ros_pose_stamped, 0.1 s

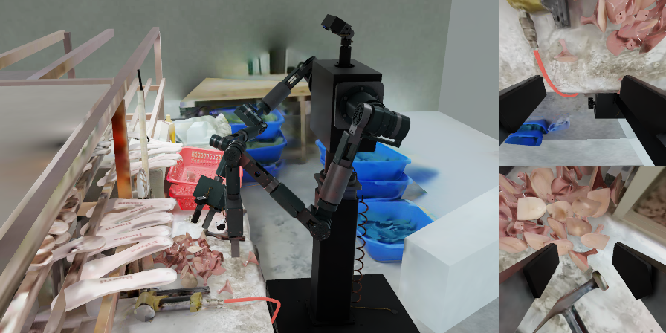R 520 135 80, 43 32 -85, 55 -84 -4, 59. L 421 416 134, -1 1 -100, -1 -100 -1, 80. Camera 516 1775 882, -10 -93 -34, -99 10 0
right_pose: {position: {x: 0.5197, y: 0.1348, z: 0.0799}, orientation: {x: -0.922, y: -0.270, z: -0.260, w: 0.098}}
right_gripper: {position: 0.0589}
left_pose: {position: {x: 0.4211, y: 0.4161, z: 0.1344}, orientation: {x: -1.000, y: 0.006, z: 0.005, w: 0.003}}
left_gripper: {position: 0.0800}

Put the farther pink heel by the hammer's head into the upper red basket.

right_pose: {position: {x: 0.5228, y: 0.1326, z: 0.0792}, orientation: {x: -0.924, y: -0.260, z: -0.262, w: 0.099}}
right_gripper: {position: 0.0593}
left_pose: {position: {x: 0.4214, y: 0.4161, z: 0.1345}, orientation: {x: -1.000, y: 0.006, z: 0.005, w: 0.003}}
